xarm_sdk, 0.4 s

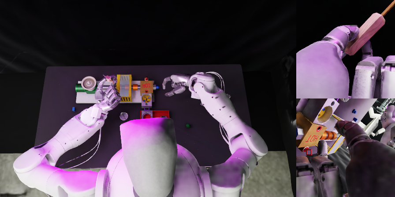R 471 -88 151, -29 58 -76, -96 -16 24, 30, tips -49 -74 200, -47 -112 199, -28 -77 98, -6 -78 91, 12 -85 82. L 466 180 339, 39 -7 92, 30 -93 -20, 13, tips -43 86 192, -44 107 193, -26 79 99, -6 81 93, 13 87 83. Camera 22 17 1262, 35 -1 -94, -3 -100 0
right.set_servo_cartesian([470.7, -88.1, 150.7, 162.6, 36.8, -91.3])
right.set_gripper_position(267)
right.move_thumb(-49.5, -74.3, 200.2)
right.move_index(-46.9, -111.7, 199.0)
right.move_middle(-28.0, -77.2, 97.9)
right.move_ring(-6.4, -77.6, 91.5)
right.move_little(12.4, -84.5, 81.8)
left.set_servo_cartesian([465.8, 180.1, 339.0, -12.1, -20.3, -158.0])
left.set_gripper_position(113)
left.move_thumb(-43.0, 86.0, 192.5)
left.move_index(-43.7, 107.3, 192.9)
left.move_middle(-26.3, 79.1, 98.8)
left.move_ring(-6.1, 81.5, 93.2)
left.move_little(12.8, 86.5, 83.0)

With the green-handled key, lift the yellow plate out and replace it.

right.set_servo_cartesian([470.7, -88.1, 150.6, 162.6, 36.8, -91.3])
right.set_gripper_position(285)
right.move_thumb(-49.4, -74.6, 200.1)
right.move_index(-46.6, -111.0, 198.8)
left.set_servo_cartesian([467.5, 185.3, 338.1, -11.7, -21.2, -157.7])
left.set_gripper_position(0)
left.move_thumb(-43.1, 85.8, 192.6)
left.move_index(-43.6, 107.0, 192.8)
left.move_middle(-26.2, 79.1, 99.0)
left.move_ring(-6.0, 81.4, 93.3)
